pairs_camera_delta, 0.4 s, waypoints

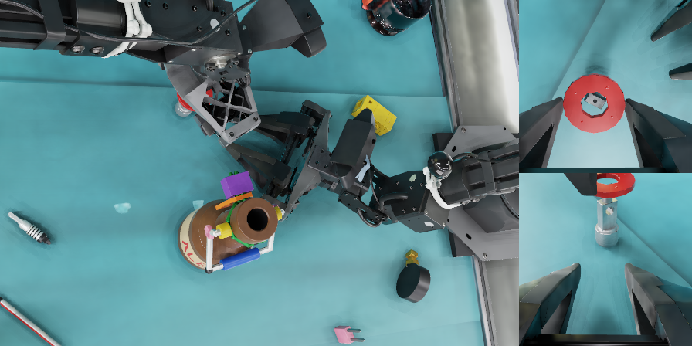R -29 -50 740, -91 -42 -3, 38 -85 36, 29. L -72 -96 685, -16 9 98, 54 84 1, 43. Camera 696, 37 -21 -90

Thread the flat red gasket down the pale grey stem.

R: rotation rx=+0.0 ry=+0.0 rz=+0.1 grip=+1 | L: position x=-2 y=+2 z=+4 rotation rx=+0.0 ry=+0.0 rz=+0.0 grip=-43
